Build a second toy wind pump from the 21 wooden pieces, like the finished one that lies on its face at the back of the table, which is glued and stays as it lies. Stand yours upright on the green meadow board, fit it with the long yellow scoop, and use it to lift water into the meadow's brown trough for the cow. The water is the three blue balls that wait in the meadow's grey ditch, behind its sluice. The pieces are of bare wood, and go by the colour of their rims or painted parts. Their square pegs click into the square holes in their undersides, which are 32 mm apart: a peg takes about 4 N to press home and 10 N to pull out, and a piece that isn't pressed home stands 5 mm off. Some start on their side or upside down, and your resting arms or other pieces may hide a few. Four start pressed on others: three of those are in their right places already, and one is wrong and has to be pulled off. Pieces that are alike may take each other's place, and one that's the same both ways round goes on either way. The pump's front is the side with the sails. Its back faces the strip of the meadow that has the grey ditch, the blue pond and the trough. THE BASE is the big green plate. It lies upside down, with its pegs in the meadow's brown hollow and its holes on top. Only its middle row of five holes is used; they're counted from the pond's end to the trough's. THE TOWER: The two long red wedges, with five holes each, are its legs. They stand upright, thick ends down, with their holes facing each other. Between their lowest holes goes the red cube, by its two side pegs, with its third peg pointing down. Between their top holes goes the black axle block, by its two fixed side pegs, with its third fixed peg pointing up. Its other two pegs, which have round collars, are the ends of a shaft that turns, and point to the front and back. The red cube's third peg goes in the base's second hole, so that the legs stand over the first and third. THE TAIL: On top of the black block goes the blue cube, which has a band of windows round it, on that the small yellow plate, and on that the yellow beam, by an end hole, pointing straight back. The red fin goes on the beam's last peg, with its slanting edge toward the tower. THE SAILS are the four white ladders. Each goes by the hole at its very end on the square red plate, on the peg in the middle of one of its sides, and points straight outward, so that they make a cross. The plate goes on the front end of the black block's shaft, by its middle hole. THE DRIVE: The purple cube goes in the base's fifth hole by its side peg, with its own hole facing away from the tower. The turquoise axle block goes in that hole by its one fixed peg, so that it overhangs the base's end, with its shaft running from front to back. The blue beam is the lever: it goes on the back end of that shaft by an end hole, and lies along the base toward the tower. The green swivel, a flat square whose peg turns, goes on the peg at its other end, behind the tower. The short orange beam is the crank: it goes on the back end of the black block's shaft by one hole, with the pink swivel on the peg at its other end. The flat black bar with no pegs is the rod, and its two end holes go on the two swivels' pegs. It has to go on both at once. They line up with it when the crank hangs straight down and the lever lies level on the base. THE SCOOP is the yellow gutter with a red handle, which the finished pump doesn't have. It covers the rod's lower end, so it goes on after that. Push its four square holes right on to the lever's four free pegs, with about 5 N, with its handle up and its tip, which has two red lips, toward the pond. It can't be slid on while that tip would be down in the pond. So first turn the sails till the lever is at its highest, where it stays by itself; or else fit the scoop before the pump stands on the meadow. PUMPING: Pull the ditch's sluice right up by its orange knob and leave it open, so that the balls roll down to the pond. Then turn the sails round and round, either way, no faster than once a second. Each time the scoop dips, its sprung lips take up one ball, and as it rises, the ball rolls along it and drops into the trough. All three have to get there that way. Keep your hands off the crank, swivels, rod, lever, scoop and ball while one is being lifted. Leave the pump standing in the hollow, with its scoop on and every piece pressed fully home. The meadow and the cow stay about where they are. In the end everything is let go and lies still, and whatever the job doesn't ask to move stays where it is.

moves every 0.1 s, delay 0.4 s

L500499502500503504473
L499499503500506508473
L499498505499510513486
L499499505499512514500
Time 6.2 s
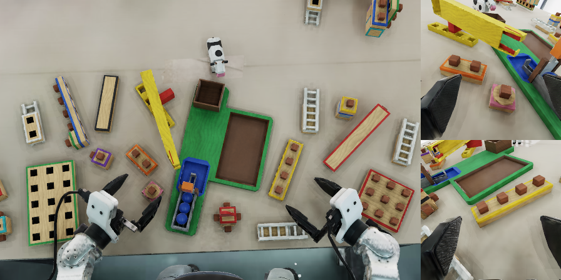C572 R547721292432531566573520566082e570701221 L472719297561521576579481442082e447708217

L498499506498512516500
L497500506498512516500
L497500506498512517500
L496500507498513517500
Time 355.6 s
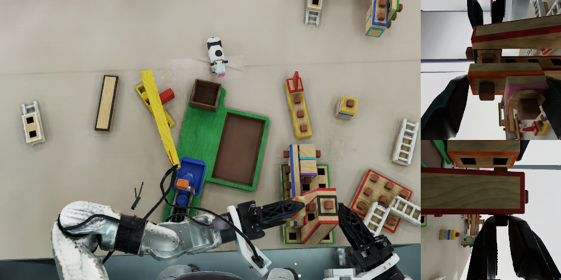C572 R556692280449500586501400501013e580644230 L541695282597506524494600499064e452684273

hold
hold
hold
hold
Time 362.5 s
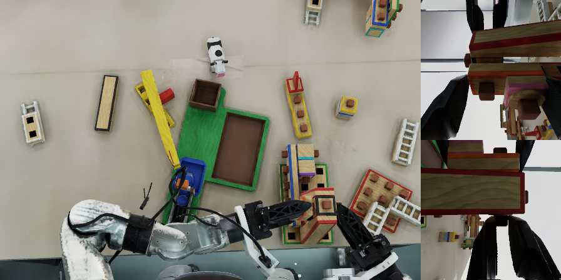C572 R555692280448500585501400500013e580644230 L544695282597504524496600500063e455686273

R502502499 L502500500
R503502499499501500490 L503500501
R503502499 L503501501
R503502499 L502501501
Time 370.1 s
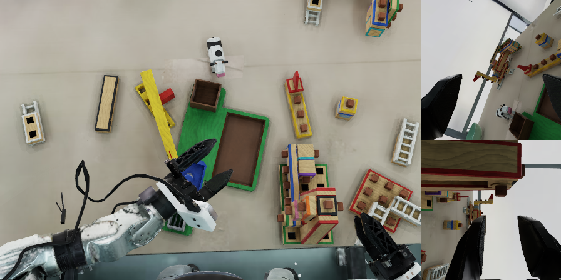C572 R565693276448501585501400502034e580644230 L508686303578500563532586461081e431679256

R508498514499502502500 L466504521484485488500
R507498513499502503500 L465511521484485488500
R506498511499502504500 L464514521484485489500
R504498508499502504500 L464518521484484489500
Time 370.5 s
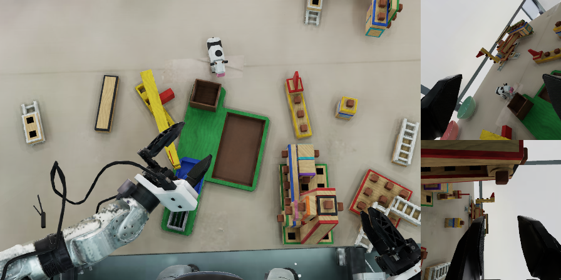C572 R567693279448502585504400504034e581645231 L497684310566503575549574454081e428675252

R502497505499502503500 L464520521484484489500
R502497504 L475515515490489492500
R500497501500502502500 L475515515490489493500e500508497
R498497499500502503500 L472519516488488492500
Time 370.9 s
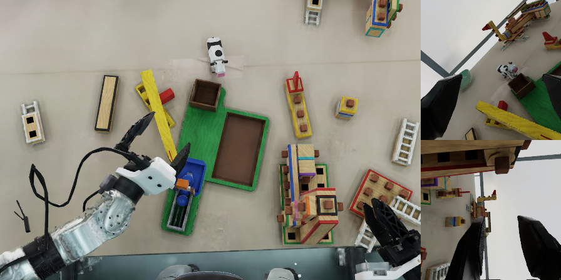C572 R569693282449502586507400506034e582647232 L488687315555509583564559451081e427674249

R499498499 L475515513490490493500
R499499497 L474516514491489493500
R499499495500502501500 L471521515489488492500
R498499496 L475517513491490493500
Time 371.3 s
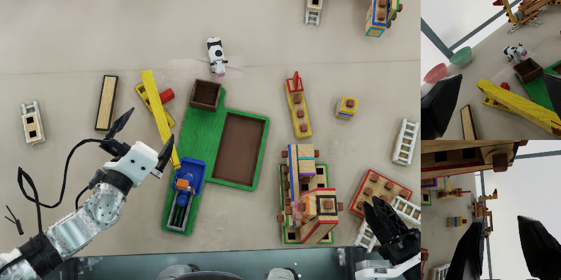C572 R569693282449502586510401508034e582647232 L478694321543518589578543454081e427675248

R498499495499501501500 L473518513490489493500
R497499494 L471522515488488492500
R498499495499501501500 L475519512490489493500
R498500495 L473518513490489493500
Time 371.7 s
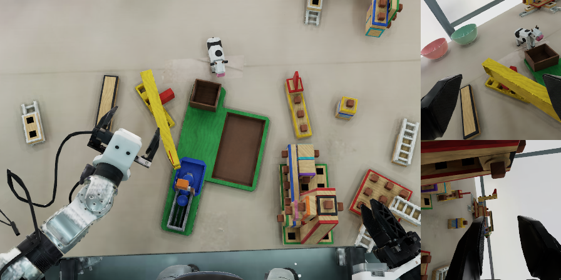C572 R568693281450501587513401508034e582646232 L470700325534526590586530459081e427678248

R498500495500501502500 L472519515489488492500
R498500496 L475517513490489494500
R498500496 L476516511491490494500
R498500496 L478515510492491495500
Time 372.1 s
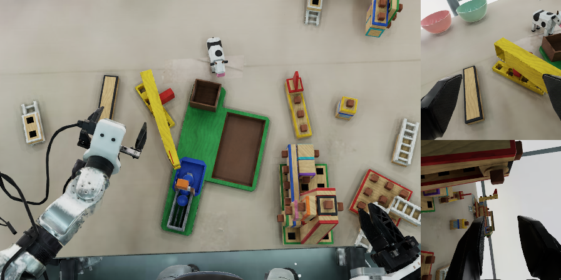C572 R566692279451501587514401509034e581645231 L463707329526535590592518466081e428679249

R498500496 L479514510493491495500
R499500497499500500500 L483510507495493496500
R499500497 L487509506496495497500
R500500497 L490508506497496498500
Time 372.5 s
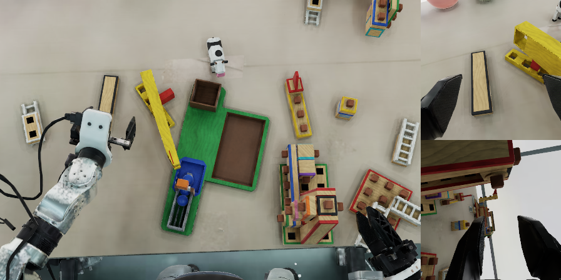C572 R565692278451500587516402509034e581645231 L456713333519543588597508475081e430681252

R500500498499501501500 L491507506498497498500
R500500498 L491508504498497499500
L491507504498497499500
R500500498 L491506505499497499500
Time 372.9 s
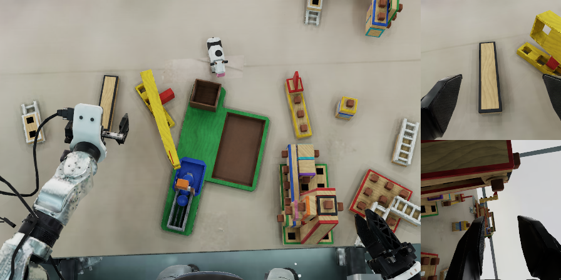C572 R565692277451501587516402510034e581645230 L452717335515548586598503481081e431682254

L491506505498497499500
L493504503
L494501502
L495500501
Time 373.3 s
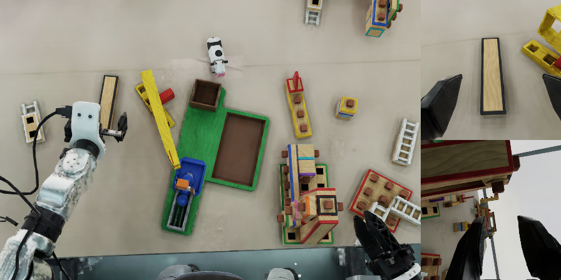C572 R564692276451501587517402510034e581645230 L451719337515550586599500483081e432683255

L496500501
L496500501
L496499501
L497499501
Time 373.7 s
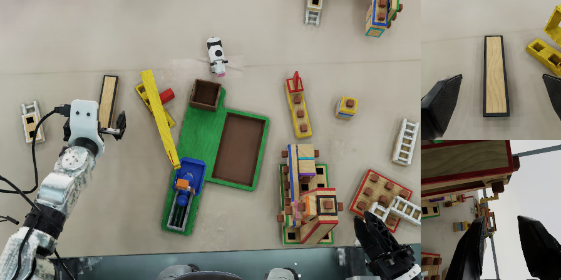C572 R564692276451501587517402510034e581644230 L449721338514551585599499484081e433684256

L498499500
hold
hold
hold
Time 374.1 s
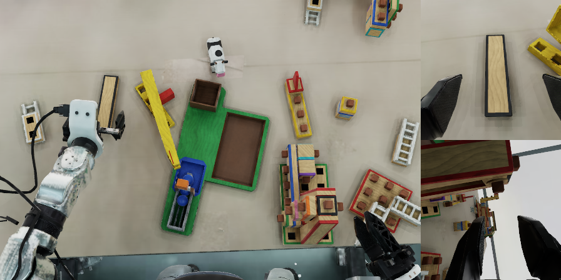C572 R564692276452501588516402510034e581644230 L449721338513551585599499485081e433684256

L499507506501499499474
L500513511502499499474
L499517513502499500487
L498512510
L498510507
L499509506
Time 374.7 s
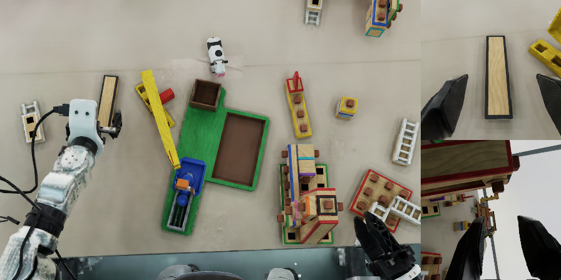C572 R564692276452501588516402510034e581644230 L449722339513550585599498486063e434685257

L501509505
L501508505
L501507504
L501507504
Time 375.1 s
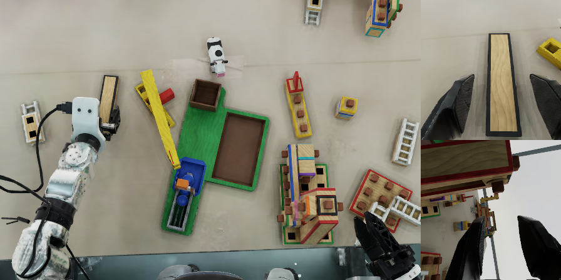C572 R564692276452501588516402510034e581644230 L448726342513549586599498487056e437687260

L501507504
L502505503
L501502501
hold
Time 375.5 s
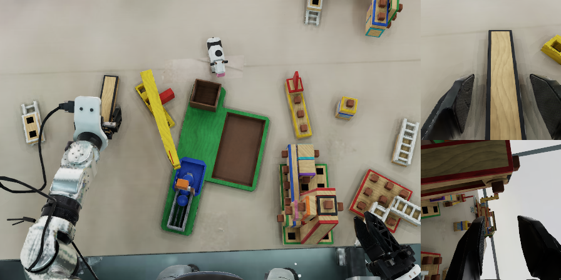C572 R564692276452501588516402510034e581644230 L448729344512549586599498487056e440689262

L503500501
L503500500
L502500500
L502501500
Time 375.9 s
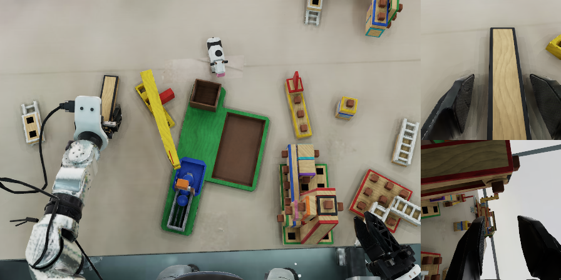C572 R564692276452501588516402510034e581644230 L448730345512549586599498487056e441690263

hold
hold
hold
hold
R500500500500500500517 L501500500500500500460
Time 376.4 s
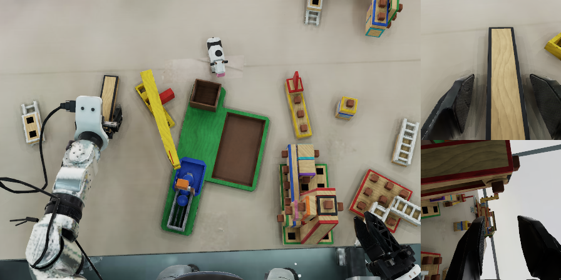C572 R564692276452501588516402510034e581644230 L448730345512549586599499486056e441689263

R500500500500500500517 L501500500500500500460
R500500500500500500509 L500500500500500500460
L501500500500500500470
L501500500500500500470
L501500500500500500470
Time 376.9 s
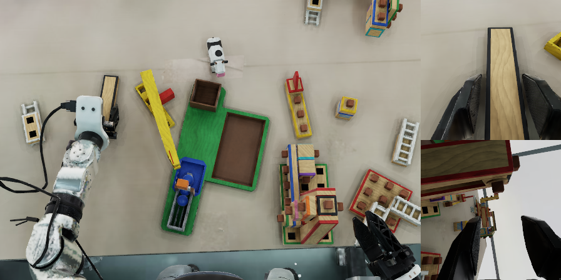C572 R564692276452501588516402510042e581644230 L448731345513549586599499486041e441689263

R513494505503498498500 L502486498500501499490
R525489510507497496500 L503472497501502498490
R521490510506497496500 L503476497500502498490
R518488510508495495500 L511477491502506494490
R519483511511494493500 L516474484504509492490
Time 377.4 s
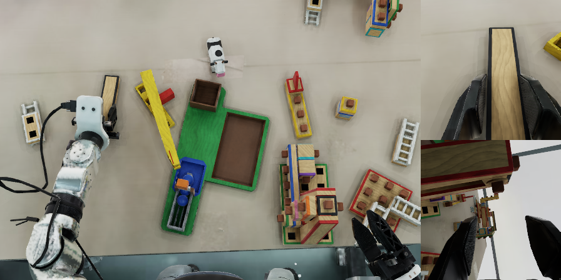C572 R565692276452501588517402510050e581645230 L449730345513549586599499486031e441689262

R518484511511494493500 L515474484504509492490
R507483509512494492500 L521475483505511490490
R498482507514492491500 L522475479505513488490
R495485506512494493500 L516479483505510490490
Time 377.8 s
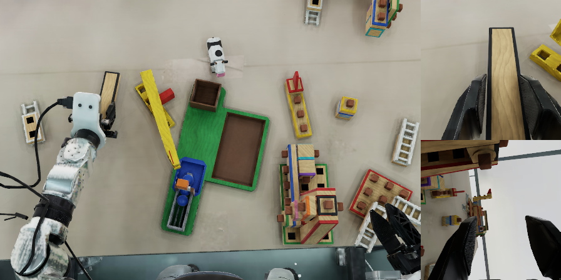C572 R572689279448496585512401503050e582646232 L450722342518548586598498481031e436686260

R490484504513494492500 L519475483506511489490
R482482504515492491500 L520474479506513488490
R484485503513493492500 L514479483505510491490
R481486502513493492500 L517477483506510490490
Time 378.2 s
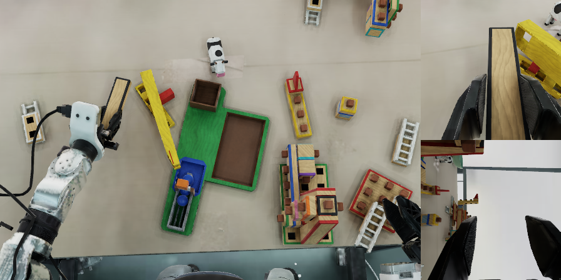C572 R575684282441489580503401489050e582648233 L456715335534542584594490467031e431683253

R476484501515493491500 L518475480506512489490
R480486502513494493500 L513480483505509491490
R478486502513493492500 L515478483506510490490
R474484501515492491500 L517476479506512489490
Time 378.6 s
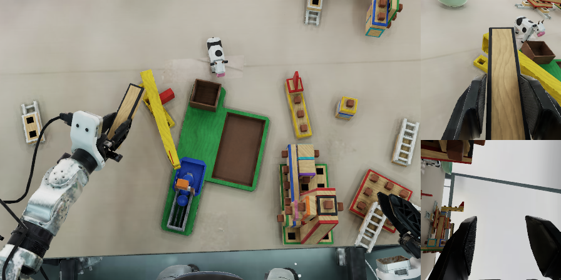C572 R571680283434484573496403475050e582646232 L463708329550532580587482453031e428681249

R478486501512493493500 L512480483505510491490
R477486501513493492500e499502492 L514478482506510491490e498502491
R473483501515492491500e499502491 L517477478506512490490
R479489500511494493500 L513479483505510492490
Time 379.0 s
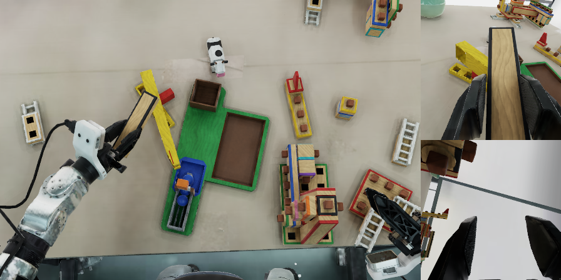C572 R564676284427480566490409461050e581645230 L469702322564522574577476441031e427680245

R479492499510495492500 L514477483506511492490
R474486500514493491500 L515477479506512490490
R477486500512493493500 L512482482504509491490
R476485500513493492500 L512481481505510491490
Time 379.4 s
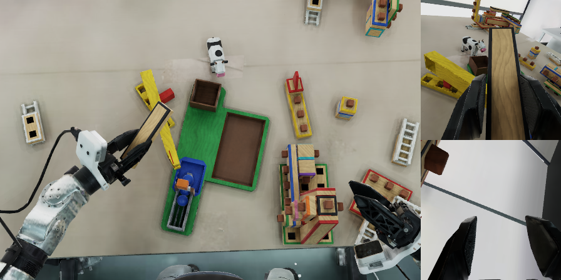C572 R556670285420476555486418445050e580645227 L475696315576511565565472429031e426680242

R473483500515492491500 L515478478505512490490
R477485500513493493500 L511482483504509491490
R476486500514493492500 L513481481504510490490
R472483499516492491500 L516479477505512489490
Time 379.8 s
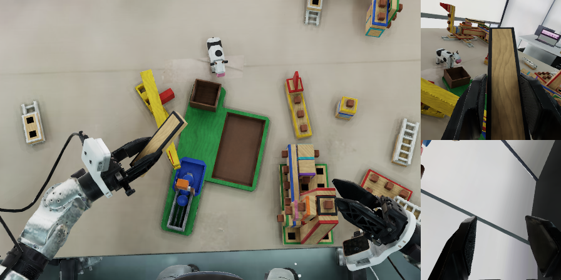C572 R549668285415478547483426435050e580645226 L481690308584499554552472419031e426680241

R476485499513493493500 L512483482504510492490
R476485499513493493500 L513483481504510491490
R472484499515492491500 L515480478504512490490
R477485498513493493500 L512483482503510491490
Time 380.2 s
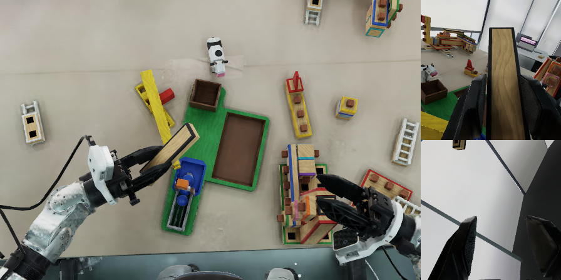C572 R542663285410480538482438424050e580645227 L487683301590487541537473411031e426681241

R476485498514493492500 L513482481503511491490
R474484499515492492500 L514482479504512490490
R477485498514493493500 L512484482503510492490
R480488498512494494500 L510488485502508494490
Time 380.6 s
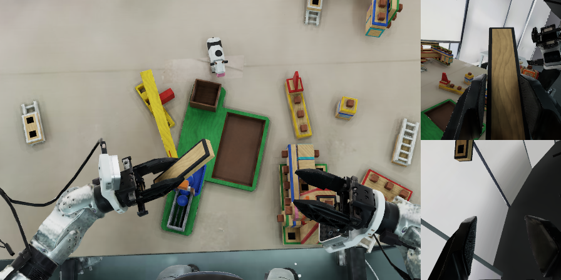C572 R534659285405483527484451414050e581646228 L492677294593476527521476405031e427683241

R482489499511495494500 L509489486502508494490
R481488498510495495500 L509489486501508494490e506511503
R486489499509496496500 L507493489501506495490
R488492499508497497500 L505494491501504497490
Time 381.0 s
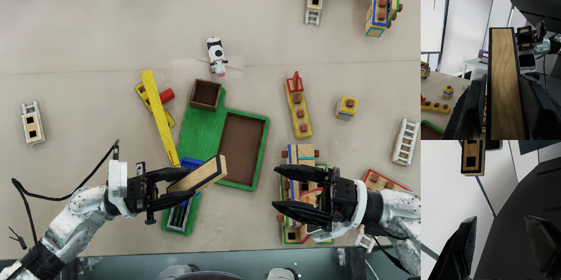C572 R527655285402488518487465407050e582647232 L497671288593466513507480402031e428685243

R489494499507498498500 L504496493501503498490
R489495499506498498500 L503495494501503498490
R489494498506498498500 L503496495501503498490
R489494498506498499500 L504497494500503498490
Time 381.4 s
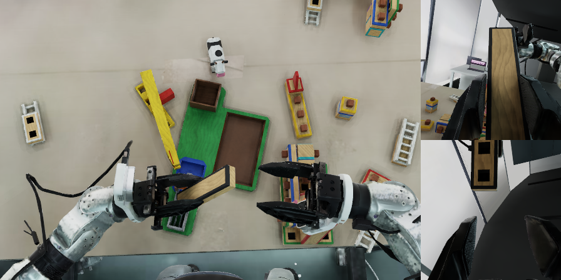C572 R522653285401492512490472404050e582648235 L500668284591460505497482402031e430688245

R489495498506497499500 L504497493500504497490
R491494498505497499500 L502498495500503498490
R495494499504499499500 L501499498
R498494499504500500500
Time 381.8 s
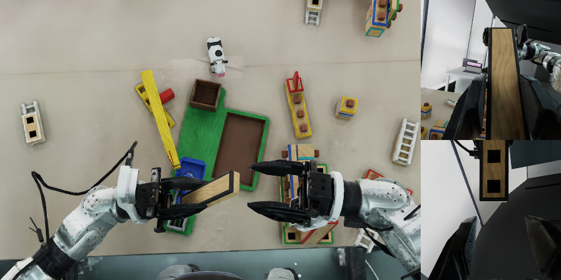C572 R518652286401494511491477403050e583648237 L502666282590457500493485401031e431689246

R498494499504499501500
R498494499503499501500
R498494499
R499495499
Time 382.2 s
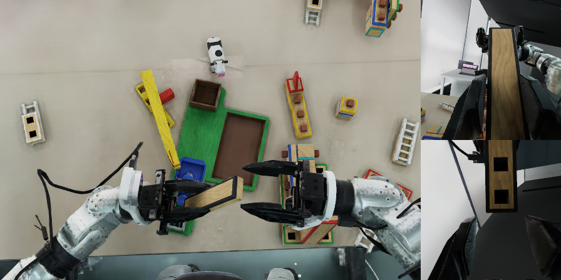C572 R516653285400496509492479403050e583648238 L503665280590456497489486402031e431690247

R499496500
R500498501
hold
hold
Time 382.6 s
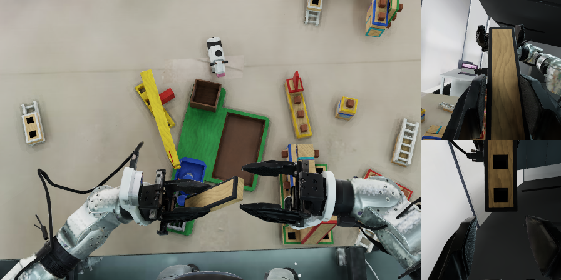C572 R516652285400495508493480402050e583648239 L503665280590456497489486402031e431690247

hold
hold
R493505499
R487511499
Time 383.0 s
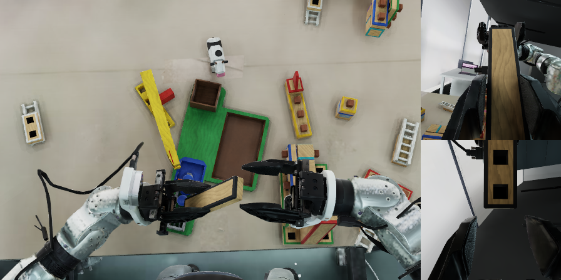C572 R516651285400495508493481402050e583648239 L503665280590456497489485402031e431690247

R485514498
R489513498500499498500
R491511498
R492510499
R493510499
R494509499
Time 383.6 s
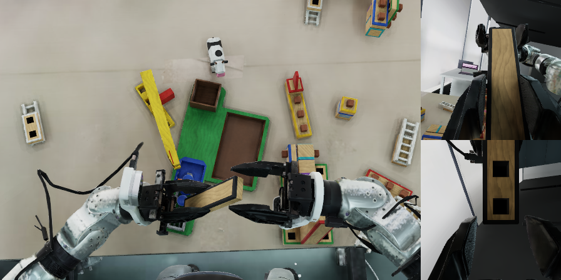C572 R512653285401494508493481402050e583649242 L503665280590456497489485402031e431690247

R494509498
R493509498
R494508498
R496506498
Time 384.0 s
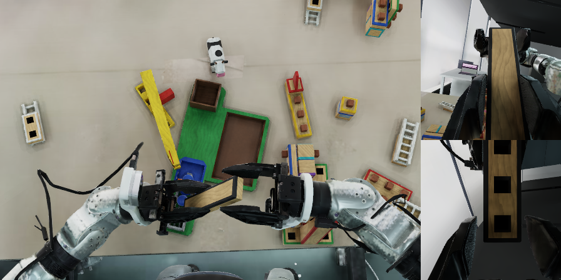C572 R509656285400494508494481402050e583650244 L503665280590456497489485402031e431690247

R499504498
R499504498
R500503498
R500503498
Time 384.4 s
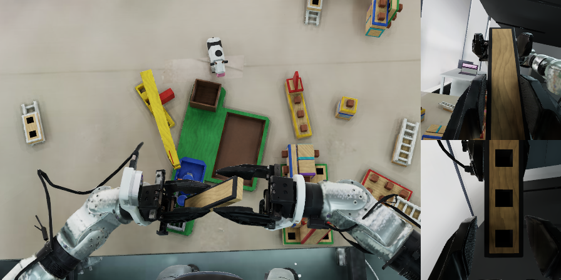C572 R507658285400494508493481402050e582651246 L503665280590456497489485402031e431690247

R500502498
R500502499
hold
hold
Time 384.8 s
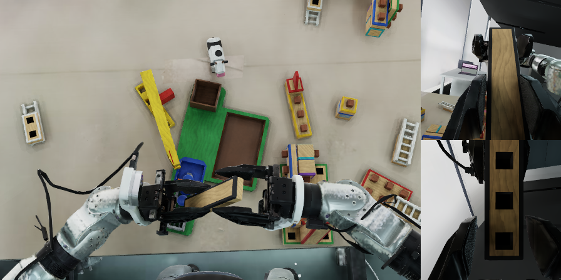C572 R507658285400495508493481402050e582651246 L503665280590456497489485402031e431690247

hold
R500500500500500500460
R500500500500500500460
R500500500500500500464
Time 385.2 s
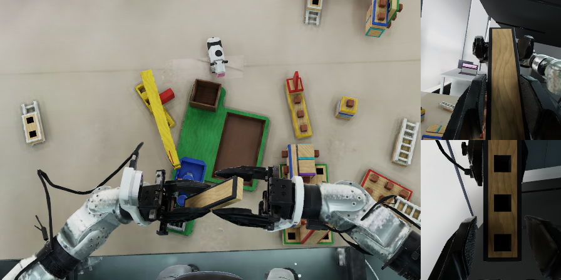C572 R507658285400495508493481402050e582651246 L503665280590456497489485402031e431690247

R500500500500500500469
R500500500500500500469
R500500500500500500469
hold
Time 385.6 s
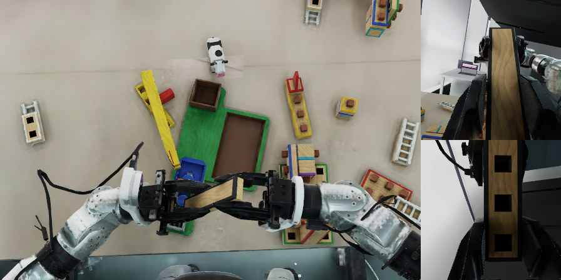C572 R507658285400495508493481402031e582651246 L503665280590456497489485402031e431690247

hold
hold
hold
L500500500500500500521
L500501500500500500521
L500501500500500500517
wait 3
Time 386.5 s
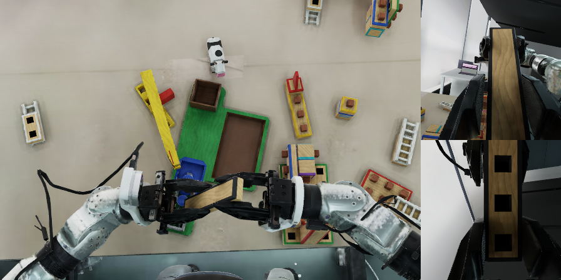C572 R507659285400495507494481402031e582651246 L503665280590456497489485402042e431690247

hold
R500500501496500500490 L486506500501499500500
R500500502492500501490 L473512500502499501500
R501499504487500501490 L472509501510498502500
R501498505485500502490 L479502500517497502500
R501498505483499502490 L487498500521496503500
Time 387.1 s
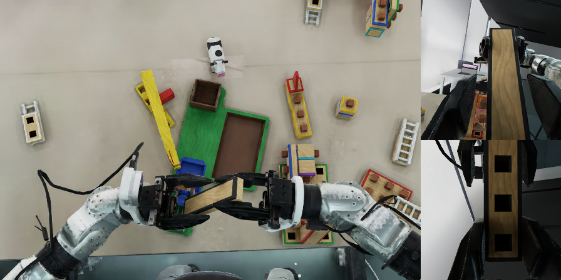C572 R507659285400496507494481402031e582651246 L502665280590456497489485402051e431690246

R501498505482499502490 L492498500522496504500
R501498505481499502490 L496496500522496504500
R501498505481499503490 L498494500523496504500
R501497505481499503490 L498494500523495504500
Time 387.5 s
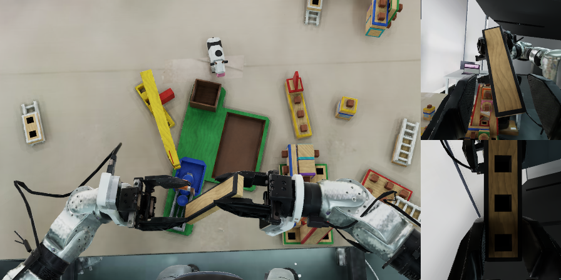C572 R507660285400497508493469405031e582651246 L495668280590457494491494401051e429688242

R501497505481499502490 L498494501523495504500
R501497505481499502490 L499495501522495504500
R501498506481499502490 L499494501522496504500
R501498506481499503490 L499494501522496504500
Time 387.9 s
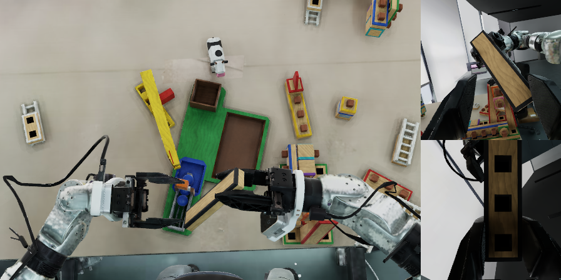C572 R508660286400497508495446416031e582651248 L493667279593465487495523403051e430689244

R501498506481499502490 L499494501523496504500e505503508
R501497506481499502490 L499495501523495504500e505504508
R501497505480499502490 L499495502523495504500
R501497505480500503490 L499494502522495504500
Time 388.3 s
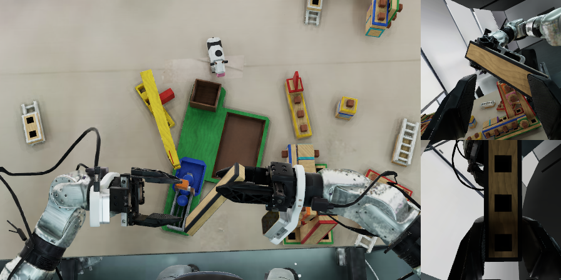C572 R508661287400497507497431428031e581651249 L493665279595472483497544410051e430688246

R501497505481500503490 L499494502522495504500
R501496505481499503490 L499494501522495504500
R501496505481499503490 L499494502522496504500
R501496505481499503490 L499494502522496503500
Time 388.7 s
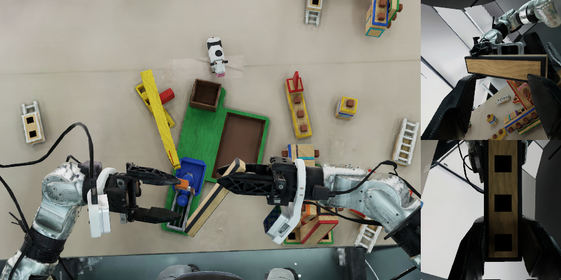C572 R508661289400498507498415448031e581651252 L493663280597483481498570428051e432689249

R501496505481499503490 L499494502522496503500
R501495505481499503490 L500494502522496503500
R501494505482499503490 L500494502522495504500
R500494504484499503490 L500495503520496503500
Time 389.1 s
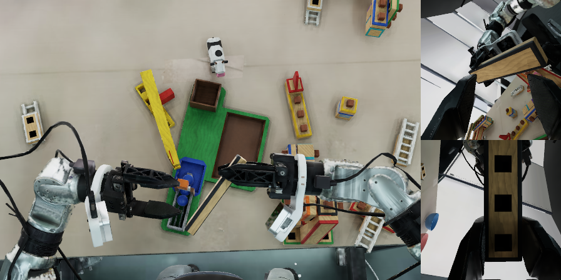C572 R509662290400499507499405469031e580651254 L492661280598493482497586449051e433688252

R500494503485499503490 L501495502519496503500
R500494502488499503490 L504496502514497502500
R500493502492499503490 L506497501509497502500
R500494502494499503490 L508497501507499501500
